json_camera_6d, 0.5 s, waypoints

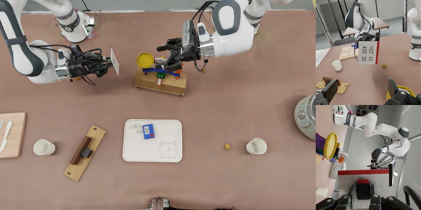R -196 -183 835, 99 -16 -6, -14 -55 -82, 25. L -7 -188 787, -93 11 34, 7 -88 48, 84. Camera 1050, -2 -33 -94
{"right": {"position": [-0.196, -0.183, 0.835], "rotation": [-0.096, -0.817, 0.568, -0.139, -0.554, -0.821], "gripper": 0.025}, "left": {"position": [-0.007, -0.188, 0.787], "rotation": [-0.353, -0.470, -0.809, 0.070, -0.875, 0.478], "gripper": 0.084}}

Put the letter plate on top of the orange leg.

{"right": {"position": [-0.098, -0.191, 0.790], "rotation": [0.047, -0.872, 0.487, -0.327, -0.474, -0.818], "gripper": 0.000}, "left": {"position": [-0.006, -0.188, 0.787], "rotation": [-0.353, -0.470, -0.809, 0.070, -0.875, 0.478], "gripper": 0.084}}
